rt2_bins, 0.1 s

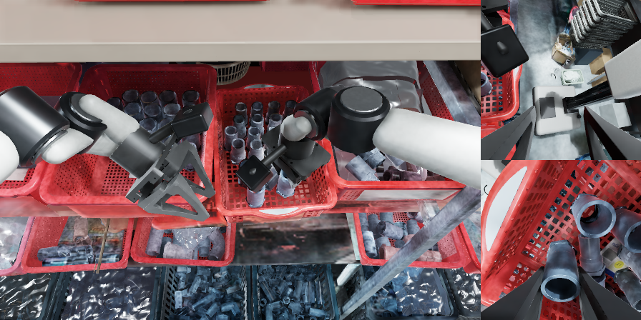R 474 -7 79, -1 0 -100, 79 61 -1, 33. L 369 136 180, -35 -72 -60, -91 12 38, 49. Camera 139 92 600, 58 -2 -81, -2 -100 1

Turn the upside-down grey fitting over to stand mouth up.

0 128 128 126 129 127 128 255 128 128 128 129 125 127 114
